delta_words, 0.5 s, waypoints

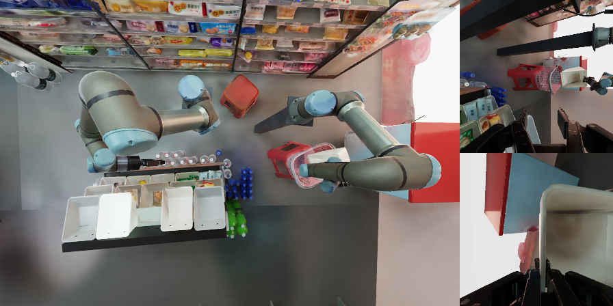R 836 1163 -127, 75 59 30, -55 81 -21, 7. L -318 1031 -85, 82 57 -1, 57 -82 -2, 48. Camera 940, 6 100 -3, 100 -6 0

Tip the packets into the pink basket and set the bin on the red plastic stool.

R left 90 up 10 near 10 tipnear 9 cw 11 tipleft 29 close 7 L right 1 down 1 tipaway 0 open 1
